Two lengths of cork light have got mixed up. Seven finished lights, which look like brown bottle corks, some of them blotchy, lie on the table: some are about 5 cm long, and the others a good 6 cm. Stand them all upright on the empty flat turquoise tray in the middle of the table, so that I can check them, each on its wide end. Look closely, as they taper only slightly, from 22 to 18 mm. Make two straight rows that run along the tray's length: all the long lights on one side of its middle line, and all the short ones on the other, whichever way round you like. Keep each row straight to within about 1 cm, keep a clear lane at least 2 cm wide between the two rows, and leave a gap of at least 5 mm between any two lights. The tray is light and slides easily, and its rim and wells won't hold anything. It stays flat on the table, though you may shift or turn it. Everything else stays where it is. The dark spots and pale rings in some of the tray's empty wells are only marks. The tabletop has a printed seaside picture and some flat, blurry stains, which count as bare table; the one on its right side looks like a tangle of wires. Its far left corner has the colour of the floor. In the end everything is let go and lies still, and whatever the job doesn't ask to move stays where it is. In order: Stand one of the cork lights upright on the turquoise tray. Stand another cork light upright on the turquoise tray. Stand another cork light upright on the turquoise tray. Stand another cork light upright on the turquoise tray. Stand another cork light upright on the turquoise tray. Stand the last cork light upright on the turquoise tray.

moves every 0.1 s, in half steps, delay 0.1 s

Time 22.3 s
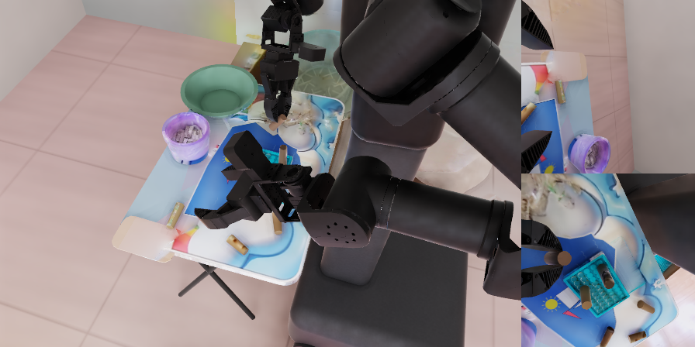C551 R507705451501586449422469446018e569612522 L470680376427555539547499588095e589615319

R447498456476522445490
R458506464483518451490
R477512477489512465490
R491514489493506479490
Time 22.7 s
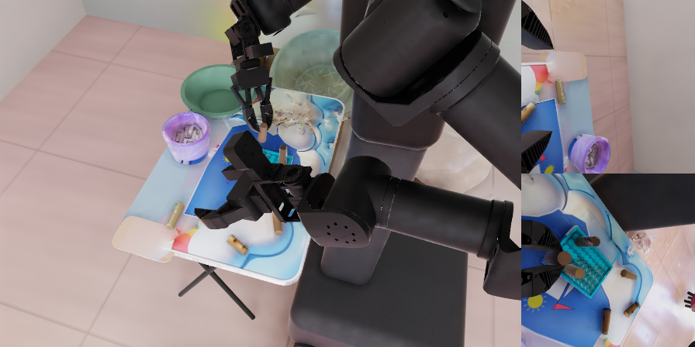C551 R498705441523570433408495462018e555623510 L470680376427555539547499588095e589615319

R500510500498502490490
hold
hold
hold
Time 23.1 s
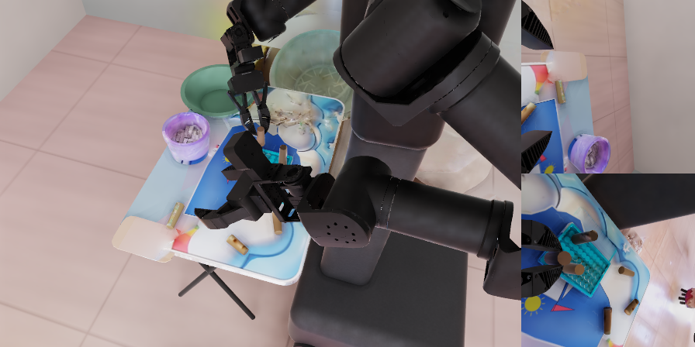C551 R497706440526567431407500464018e551625507 L470680376427555539547499588095e589615319

R505508496
R507518490
R510528487500498500490
R514534487
R511530491
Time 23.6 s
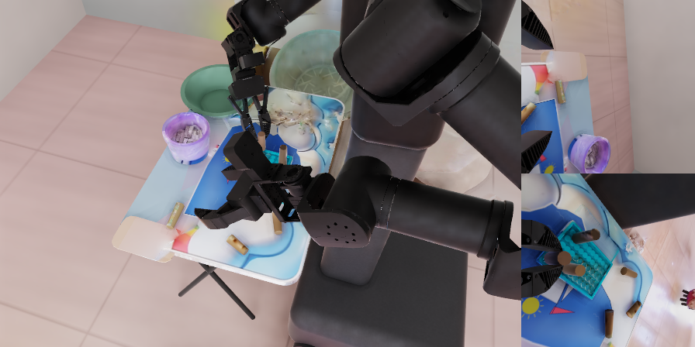C551 R498710439526568431407500464018e551627505 L470680376427555539547499588095e589615319

R506524495500500500490
R504514498501500502517
R504508498500500500517
R504502498500498500515
